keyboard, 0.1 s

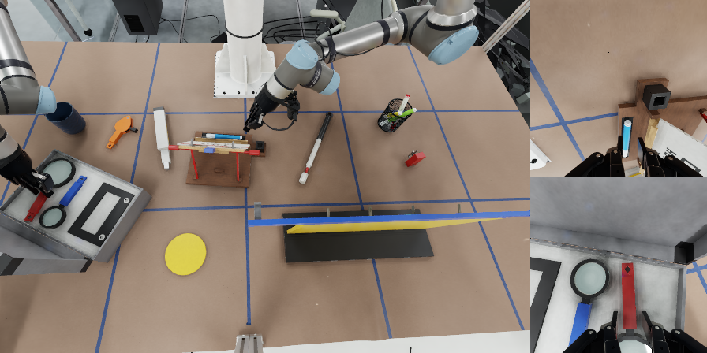R -638 725 264, -5 97 -26, -98 0 20, 40. L -28 726 527, -51 85 -16, -4 -21 -98, 26. Camera 804, 4 91 41, 100 -5 0

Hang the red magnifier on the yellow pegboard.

R> x4 L> a1 r2 s1 k1
